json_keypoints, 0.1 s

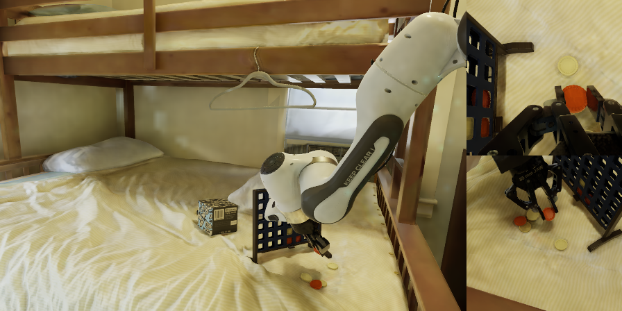R 563 -127 155, -9 -59 -81, -92 35 -16, 30. Camera 189 596 572, 71 -68 -19, -69 -72 4
{"arm": {"points": [573.4, -56.5, 251.9, 585.8, -135.6, 159.1, 540.0, -118.0, 151.3]}}

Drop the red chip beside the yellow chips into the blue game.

{"arm": {"points": [572.2, -75.8, 303.7, 572.1, -143.5, 204.1, 556.1, -132.7, 198.8]}}
